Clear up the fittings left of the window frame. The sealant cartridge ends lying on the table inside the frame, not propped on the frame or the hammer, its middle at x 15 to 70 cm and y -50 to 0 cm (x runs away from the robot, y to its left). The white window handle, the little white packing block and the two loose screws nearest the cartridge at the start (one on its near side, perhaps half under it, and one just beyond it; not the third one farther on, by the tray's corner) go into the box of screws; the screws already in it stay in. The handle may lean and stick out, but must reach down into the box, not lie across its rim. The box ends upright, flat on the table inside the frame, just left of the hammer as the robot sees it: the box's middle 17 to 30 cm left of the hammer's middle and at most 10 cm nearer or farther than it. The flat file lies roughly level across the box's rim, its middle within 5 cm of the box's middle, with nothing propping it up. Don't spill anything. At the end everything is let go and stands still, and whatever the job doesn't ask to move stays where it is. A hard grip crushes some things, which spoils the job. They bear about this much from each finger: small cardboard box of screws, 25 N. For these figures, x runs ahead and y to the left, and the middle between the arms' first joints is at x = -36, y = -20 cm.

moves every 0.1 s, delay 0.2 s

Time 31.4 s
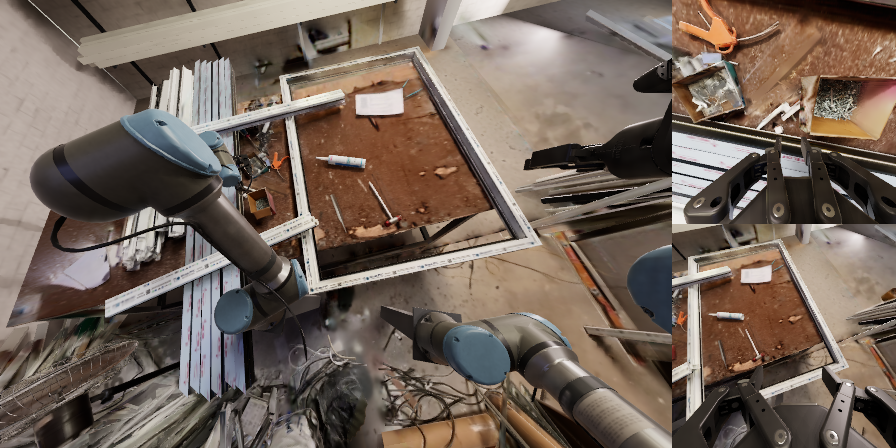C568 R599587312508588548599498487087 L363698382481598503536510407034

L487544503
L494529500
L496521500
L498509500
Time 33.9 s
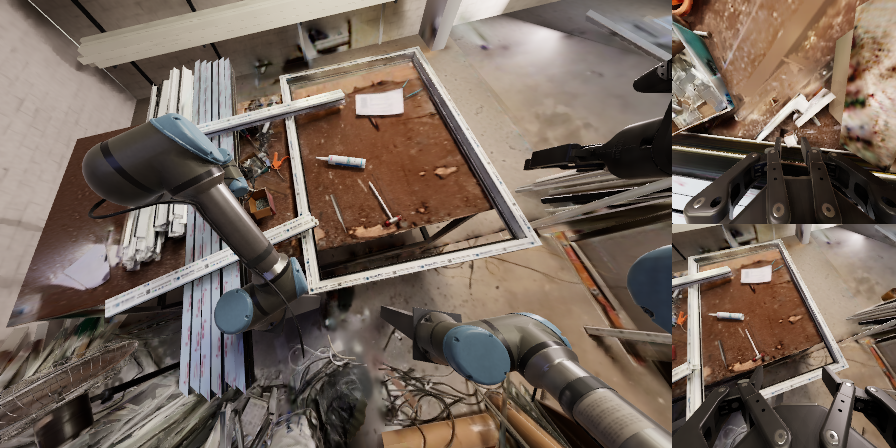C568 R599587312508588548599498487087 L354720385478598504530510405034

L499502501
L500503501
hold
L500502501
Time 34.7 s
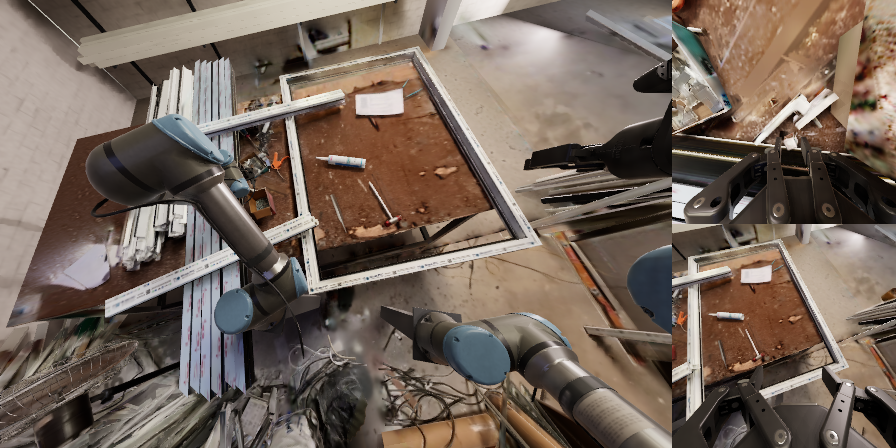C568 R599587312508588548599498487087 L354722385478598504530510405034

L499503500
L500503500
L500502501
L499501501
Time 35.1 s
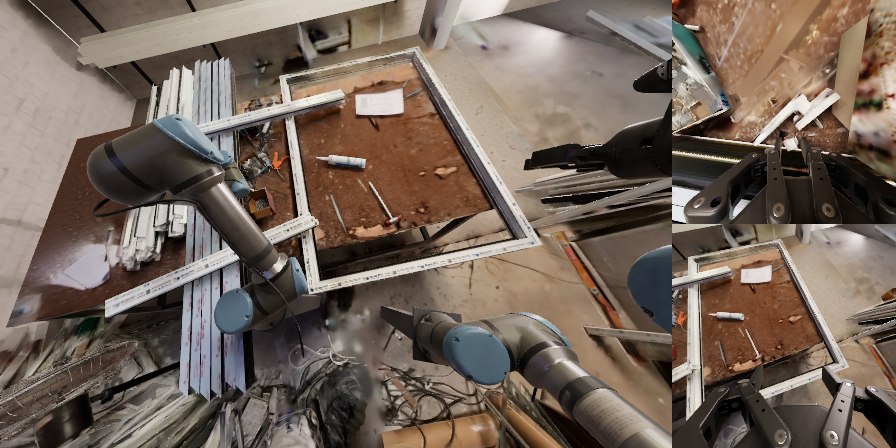C568 R599587312508588548599498487087 L354723385478598504530510405034

L499502501
L499502501
L499502501
L499502501
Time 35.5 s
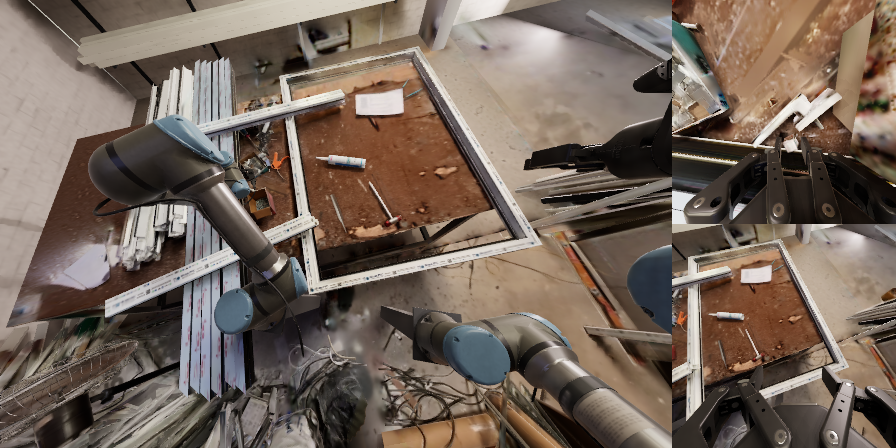C568 R599587312508588548599498487087 L354724385478598504530510405034

L499503500
L499502500
hold
hold
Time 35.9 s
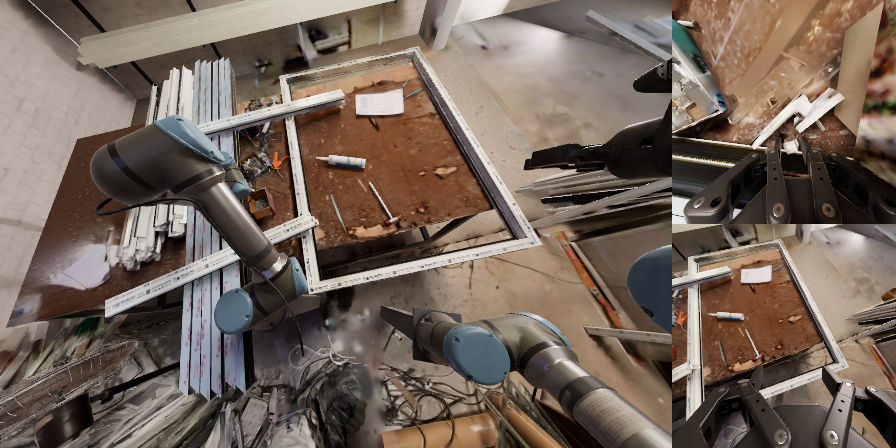C568 R599587312508588548599498487087 L354724385478598504530510405034

hold
hold
L500500501500500500466
L500499501500500500466
L500499501500500500468
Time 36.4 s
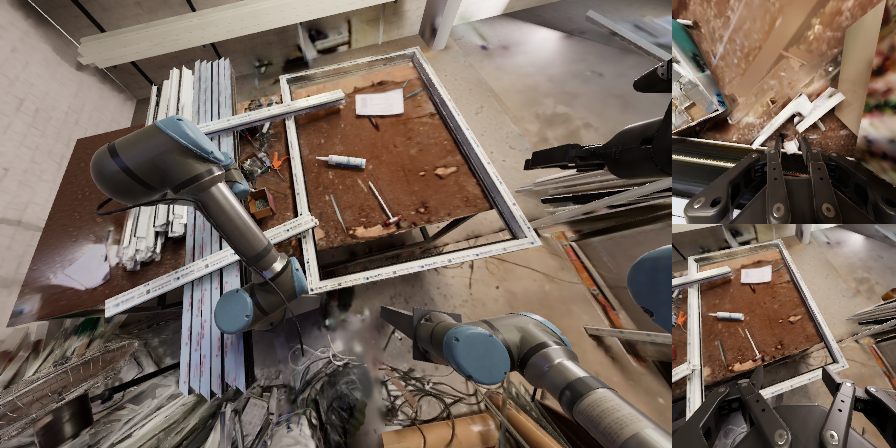C568 R599587312508588548599498487087 L353725385478598504530510405033

L501499500500500500476
L500499500500500500476
L500499500500500500476
L503487500
L505474499
L506452499
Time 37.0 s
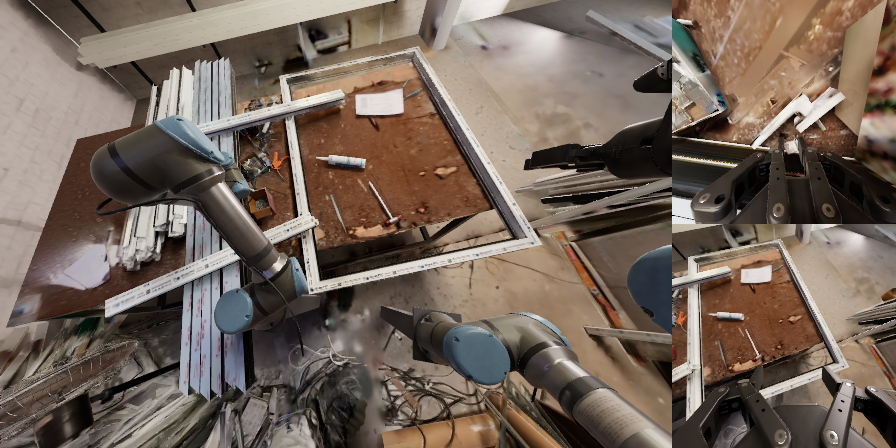C568 R599587312508588548599498487087 L353724385478598504530510405024

L504440499
L510441495501488498490
L517451490502475497490
L524469486503464495490
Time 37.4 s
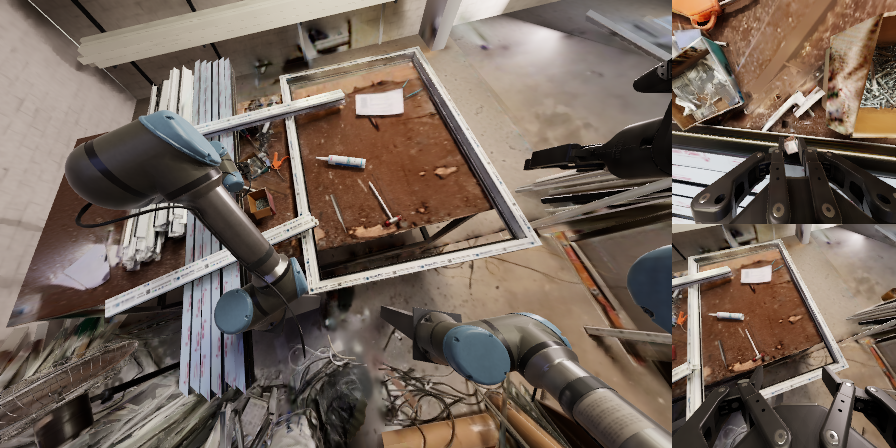C568 R599587312508588548599498487087 L355708385479598504531510406024

L526479485503462495490
L527490484504461495490
L527492484504460495490
L527495484504461495490
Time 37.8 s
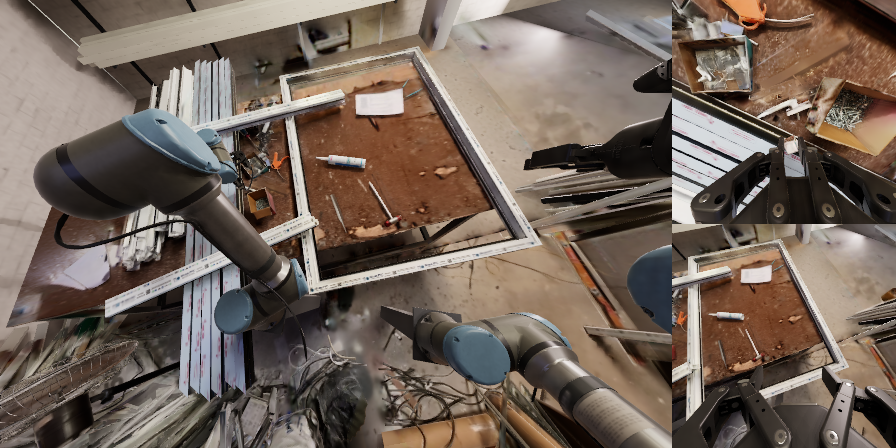C568 R599587312508588548599498487087 L363696380484599499568510427024

L526495484503461495490
L527496484503461495490
L526495485503460495490
L525496486503464495490
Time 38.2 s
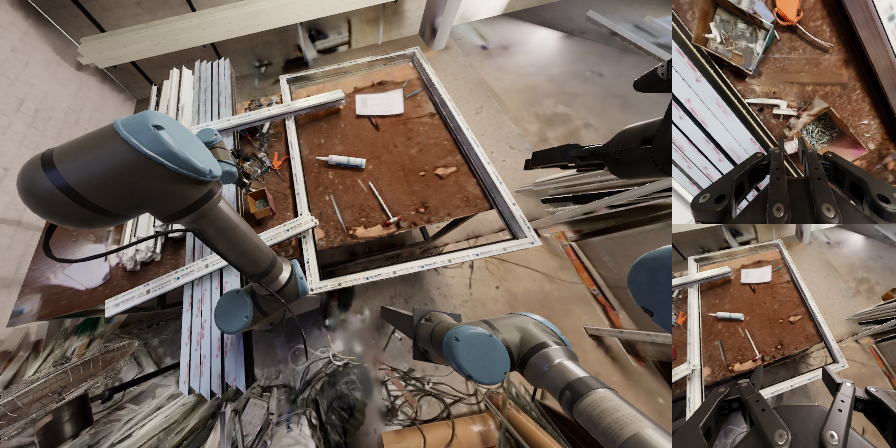C568 R599587312508588548599498487087 L373694374491600497595508470024

L523496487503467496490
L519501489503474496490
L515504491502477497490
L508511496501487498490
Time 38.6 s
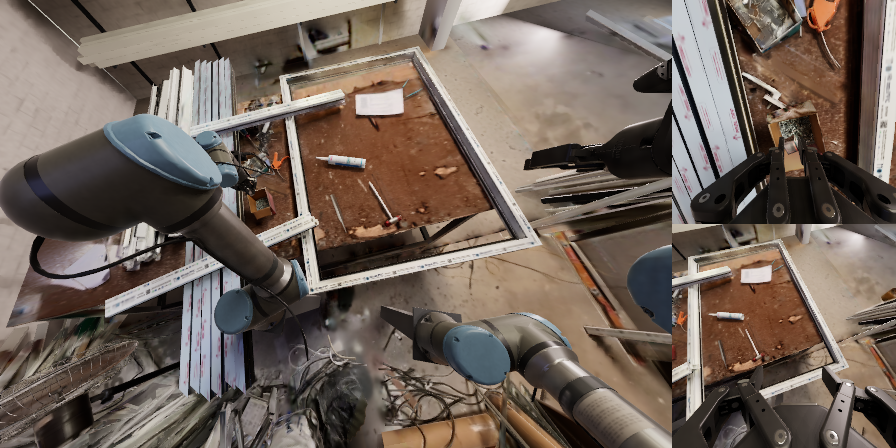C568 R599587312508588548599498487087 L382693369498600498599502514024

L503514498500494500490
L501512500
L501506499
hold
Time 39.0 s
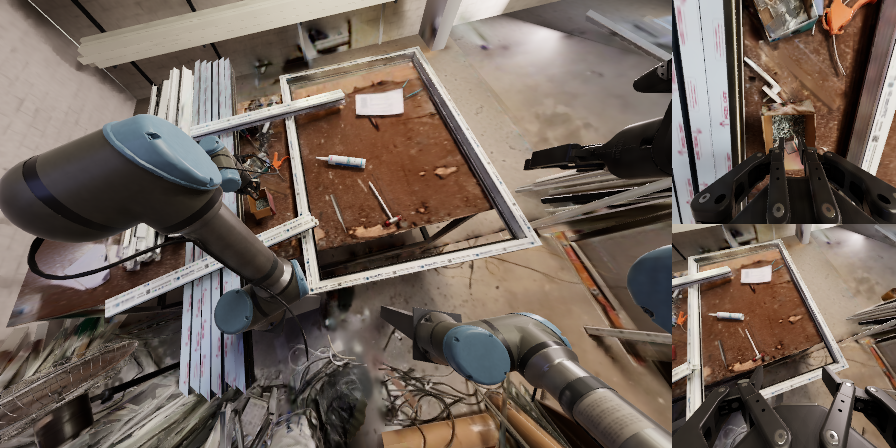C568 R599587312508588548599498487087 L384696367500600500595500530024

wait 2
L500512500
L500523500
L500533499
L500534499
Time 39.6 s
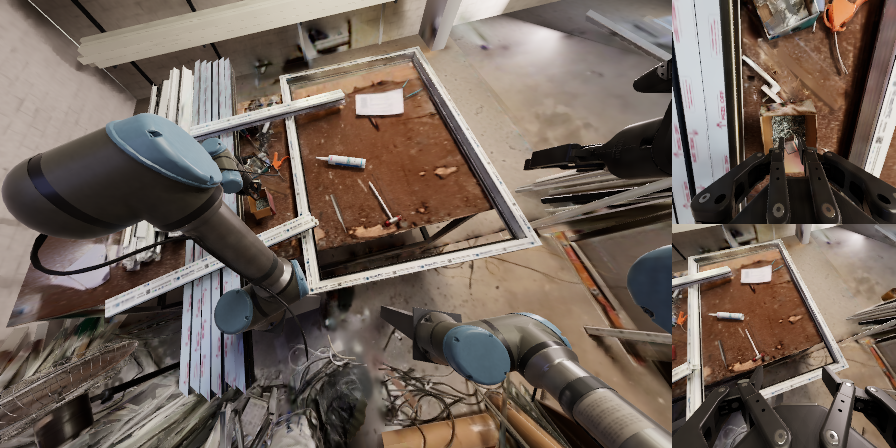C568 R599587312508588548599498487087 L385699367500600500596500530024

L500527500
L500518500
L500507500500500500514
L500502500500500500508
